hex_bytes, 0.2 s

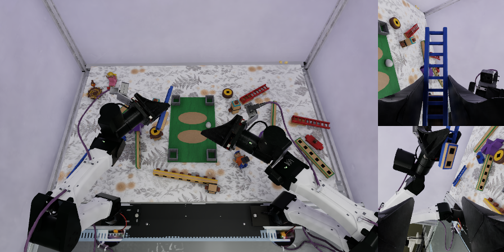R 53 655 361, -82 1 57, 25 91 34, 66. L -94 683 483, 68 4 74, 35 -90 -27, 31. Camera 944, -1 86 51, 100 1 0

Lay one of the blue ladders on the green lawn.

80080580A80080080045371D90F88E7007E975AFFF
